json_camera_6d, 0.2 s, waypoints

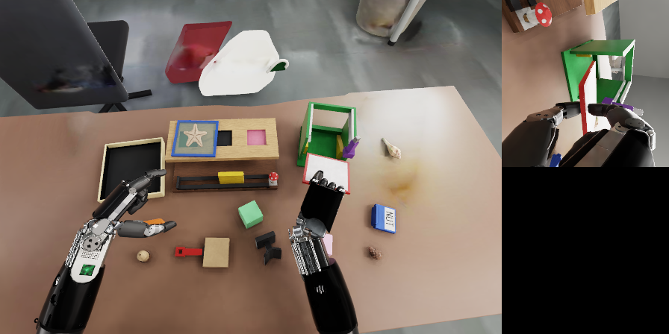R 160 36 615, 29 -50 82, 19 -81 -56, 5, tips 15 36 144, 1 62 141, -6 34 79, -21 38 75, -39 42 75. L -178 66 541, 87 -18 46, -16 -98 -9, 97, tips -46 -18 139, -36 102 134, -20 31 71, -5 35 68, 12 40 69. Camera 667, 0 -46 -89
{"right": {"position": [0.160, 0.036, 0.615], "rotation": [-0.939, -0.314, 0.140, 0.186, -0.808, -0.559], "gripper": 0.005, "thumb": [0.015, 0.036, 0.144], "index": [0.001, 0.062, 0.141], "middle": [-0.006, 0.034, 0.079], "ring": [-0.021, 0.038, 0.075], "little": [-0.039, 0.042, 0.075]}, "left": {"position": [-0.178, 0.066, 0.541], "rotation": [-0.471, -0.005, 0.882, -0.160, -0.983, -0.091], "gripper": 0.097, "thumb": [-0.046, -0.018, 0.139], "index": [-0.036, 0.102, 0.134], "middle": [-0.020, 0.031, 0.071], "ring": [-0.005, 0.035, 0.068], "little": [0.012, 0.040, 0.069]}}

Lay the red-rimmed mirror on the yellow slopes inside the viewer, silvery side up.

{"right": {"position": [0.162, 0.023, 0.628], "rotation": [-0.938, -0.321, 0.129, 0.202, -0.812, -0.548], "gripper": 0.000, "thumb": [0.015, 0.036, 0.144], "index": [0.001, 0.062, 0.141], "middle": [-0.006, 0.034, 0.079], "ring": [-0.021, 0.038, 0.075], "little": [-0.039, 0.042, 0.075]}, "left": {"position": [-0.178, 0.066, 0.541], "rotation": [-0.471, -0.005, 0.882, -0.160, -0.983, -0.091], "gripper": 0.097, "thumb": [-0.046, -0.018, 0.139], "index": [-0.036, 0.102, 0.134], "middle": [-0.020, 0.031, 0.071], "ring": [-0.005, 0.035, 0.068], "little": [0.012, 0.040, 0.069]}}
